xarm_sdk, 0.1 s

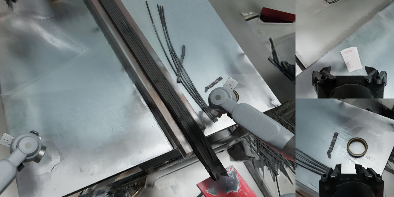R 614 -337 103, 41 -25 -88, -61 -79 -6, 37. L 412 506 105, 26 41 -88, 92 -39 9, 92. Camera 111 4 1197, 43 -1 -90, -3 -100 0
right.set_servo_cartesian([614.5, -337.3, 102.8, -175.8, -28.6, -39.7])
right.set_gripper_position(308)
left.set_servo_cartesian([412.5, 506.4, 104.6, 173.9, -28.3, 70.0])
left.set_gripper_position(765)

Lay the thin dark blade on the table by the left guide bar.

right.set_servo_cartesian([628.1, -332.4, 96.8, -176.5, -27.9, -41.4])
right.set_gripper_position(305)
left.set_servo_cartesian([415.9, 510.0, 97.6, 174.8, -27.5, 73.0])
left.set_gripper_position(761)
